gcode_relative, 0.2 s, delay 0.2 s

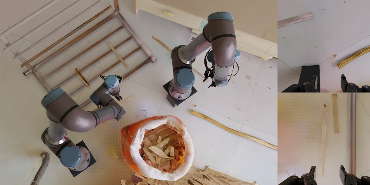R -219 26 248, 0 0 -100, -100 -2 0, 50. L 65 588 218, 8 -51 -86, 100 -1 9, 50. Camera 278 -132 2172, -21 15 -97, 57 82 0

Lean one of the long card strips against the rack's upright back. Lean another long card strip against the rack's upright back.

T2 G91 G1 X57.6 Y9.0 Z4.4 A3.3 B-1.3 C-6.8 S50.1
